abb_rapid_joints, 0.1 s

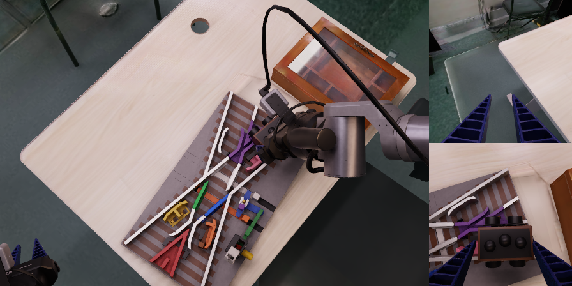R joints -61 -81 89 -102 -48 26 -35, 420 -343 73, 51 11 -86, 20 -98 0, 87. L joints -61 69 -98 -119 -14 56 -23, 443 210 115, 81 -13 -58, -16 -99 0, 33. Camera 169 -56 1024, 29 -16 -94, -48 -88 0
T_ROB_R: MoveAbsJ [-60.8,-81.4,89.2,-102.5,-47.8,26.3,-35.1], vmax, fine, tool0;
T_ROB_R: g_MoveTo 86.9;
T_ROB_L: MoveAbsJ [-60.7,69.2,-97.8,-119.1,-14.1,55.8,-23.3], vmax, fine, tool0;
T_ROB_L: g_MoveTo 33.4;

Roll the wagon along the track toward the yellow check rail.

T_ROB_R: MoveAbsJ [-59.4,-79.8,86.8,-106.2,-42.8,30.8,-29.9], vmax, fine, tool0;
T_ROB_R: g_MoveTo 86.5;
T_ROB_L: g_MoveTo 34.5;
